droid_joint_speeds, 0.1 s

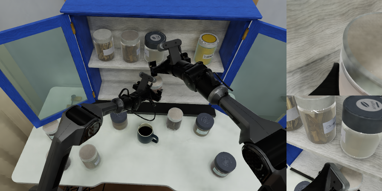R joints 27 103 -89 -11 19 11, 481 -52 458, 80 36 -47, 41 -91 0, 99. L joints -30 135 -92 -14 -12 14, 538 -25 232, 76 -46 -46, -51 -86 1, 79. Camera -90 4 965, 62 2 -79, 4 -100 0

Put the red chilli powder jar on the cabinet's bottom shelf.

[0.00, 0.00, 0.00, 0.00, 0.00, 0.00, 0.00, 0.02, 0.15, -0.26, -0.05, 0.11, 0.06, 0.32]
